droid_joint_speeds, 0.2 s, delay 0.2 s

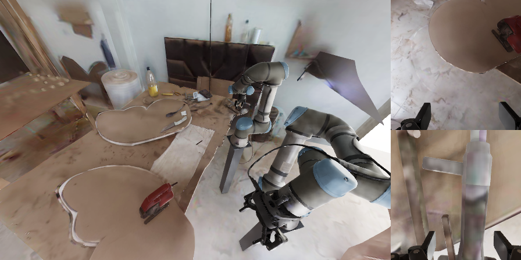R joints -188 -100 -125 -47 90 -28, -191 -726 47, 0 0 -100, -94 -35 0, 77. L joints -45 -54 -110 -85 71 41, 379 371 430, 49 0 -87, 0 -100 0, 88. Camera 580 462 1005, -17 -69 -70, -97 23 0

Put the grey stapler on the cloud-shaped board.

[0.00, -0.05, -0.03, 0.08, 0.00, 0.00, 0.13, 0.00, 0.00, 0.00, 0.00, 0.00, 0.00, 0.00]
